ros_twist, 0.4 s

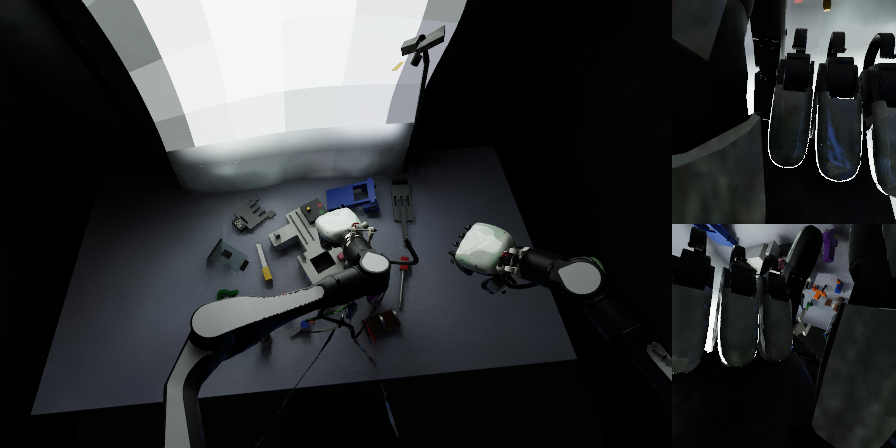R 354 -314 195, -40 39 -83, -81 -57 13, 25, tips 51 99 65, 57 53 70, 21 75 0, 32 74 -16, 44 72 -32. L 494 -56 104, 22 -44 -87, 89 45 0, 19, tips 37 -95 66, 39 -54 73, 15 -76 5, 30 -74 -7, 46 -73 -20. Camera 135 9 953, 45 -5 -89, -11 -99 0

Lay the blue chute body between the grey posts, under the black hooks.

right_twist: {linear: {x: 0.015, y: 0.007, z: -0.006}, angular: {x: -0.02, y: -0.05, z: 0.06}}
right_gripper: {position: 0.032}
right_thumb: {thumb_x: 0.000, thumb_y: 0.000, thumb_z: 0.000}
right_index: {index_x: 0.000, index_y: 0.000, index_z: 0.000}
right_middle: {middle_x: 0.000, middle_y: 0.000, middle_z: 0.000}
right_ring: {ring_x: 0.000, ring_y: 0.000, ring_z: 0.000}
right_little: {little_x: 0.000, little_y: 0.000, little_z: 0.000}
left_twist: {linear: {x: 0.005, y: 0.014, z: 0.018}, angular: {x: 0.00, y: 0.00, z: -0.01}}
left_gripper: {position: 0.026}
left_thumb: {thumb_x: 0.000, thumb_y: 0.000, thumb_z: 0.000}
left_index: {index_x: 0.000, index_y: 0.000, index_z: 0.000}
left_middle: {middle_x: 0.000, middle_y: 0.000, middle_z: 0.000}
left_ring: {ring_x: 0.000, ring_y: 0.000, ring_z: 0.000}
left_little: {little_x: 0.000, little_y: 0.000, little_z: 0.000}
